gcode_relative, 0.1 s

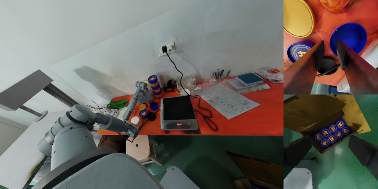R 486 -412 -145, 42 1 -91, -3 -100 -2, 88. L 514 613 58, 0 0 -100, 84 -54 0, 29. Base. Head 50 54. Camera 247 36 798, 30 69 -66, 68 -64 -36

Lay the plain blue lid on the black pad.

T1 G91 G1 X0.0 Y0.0 Z0.0 A0.0 B0.0 C0.0 S86.9
T2 G91 G1 X2.5 Y1.1 Z-4.0 A0.0 B-0.3 C0.1 S28.8
